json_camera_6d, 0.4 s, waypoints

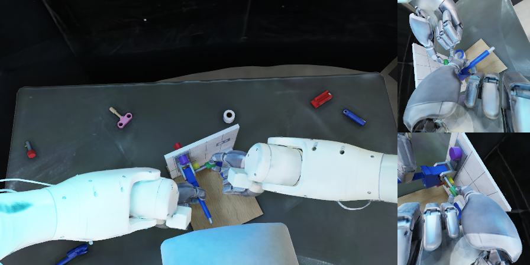R 35 81 899, -88 -11 47, -27 -69 -67, 14, tips -39 -85 195, -36 -104 194, -20 -77 98, -1 -80 91, 17 -86 81. L 7 162 870, 86 9 50, -45 58 68, 10, tips -40 89 191, -41 106 191, -20 75 101, 1 78 94, 18 84 83. Camera 1037, 0 -33 -94
{"right": {"position": [0.035, 0.081, 0.899], "rotation": [-0.399, 0.717, -0.571, -0.272, -0.688, -0.673], "gripper": 0.014, "thumb": [-0.039, -0.085, 0.195], "index": [-0.036, -0.104, 0.194], "middle": [-0.020, -0.077, 0.098], "ring": [-0.001, -0.080, 0.091], "little": [0.017, -0.086, 0.081]}, "left": {"position": [0.007, 0.162, 0.870], "rotation": [0.224, 0.810, -0.542, -0.454, 0.579, 0.677], "gripper": 0.010, "thumb": [-0.040, 0.089, 0.191], "index": [-0.041, 0.106, 0.191], "middle": [-0.020, 0.075, 0.101], "ring": [0.001, 0.078, 0.094], "little": [0.018, 0.084, 0.083]}}

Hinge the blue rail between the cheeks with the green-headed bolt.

{"right": {"position": [0.024, 0.087, 0.898], "rotation": [-0.408, 0.704, -0.581, -0.255, -0.699, -0.668], "gripper": 0.000, "thumb": [-0.039, -0.084, 0.195], "index": [-0.036, -0.104, 0.194], "middle": [-0.020, -0.077, 0.098], "ring": [-0.001, -0.080, 0.091], "little": [0.017, -0.086, 0.081]}, "left": {"position": [0.007, 0.162, 0.870], "rotation": [0.224, 0.810, -0.542, -0.454, 0.579, 0.677], "gripper": 0.000, "thumb": [-0.041, 0.089, 0.191], "index": [-0.041, 0.106, 0.191], "middle": [-0.020, 0.075, 0.101], "ring": [0.000, 0.078, 0.094], "little": [0.018, 0.084, 0.083]}}
